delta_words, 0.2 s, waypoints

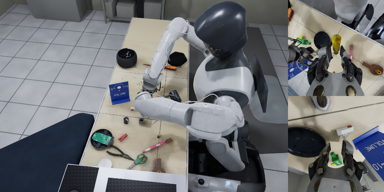R -3 1064 853, -23 97 1, -94 -22 25, 37. L 134 926 677, 50 77 40, 39 21 -90, 22. Camera 1122, 1 76 65, 100 -1 0

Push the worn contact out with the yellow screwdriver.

R left 5 up 1 near 7 tipnear 2 cw 1 tipleft 1 close 1 L away 1 tipaway 0 close 22
